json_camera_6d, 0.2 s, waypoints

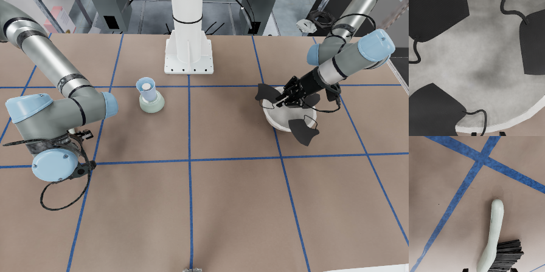R -496 3 642, -52 -21 83, -81 42 -41, 50. L 309 -141 698, -46 32 83, -12 90 -41, 29. Camera 703, 5 -41 -91
{"right": {"position": [-0.496, 0.003, 0.642], "rotation": [0.262, 0.884, 0.388, -0.812, 0.419, -0.406], "gripper": 0.050}, "left": {"position": [0.309, -0.141, 0.698], "rotation": [0.879, 0.288, 0.379, -0.118, 0.903, -0.413], "gripper": 0.029}}

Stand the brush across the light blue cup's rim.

{"right": {"position": [-0.505, 0.009, 0.640], "rotation": [0.258, 0.888, 0.381, -0.816, 0.411, -0.407], "gripper": 0.050}, "left": {"position": [0.309, -0.141, 0.698], "rotation": [0.881, 0.285, 0.378, -0.118, 0.905, -0.409], "gripper": 0.030}}
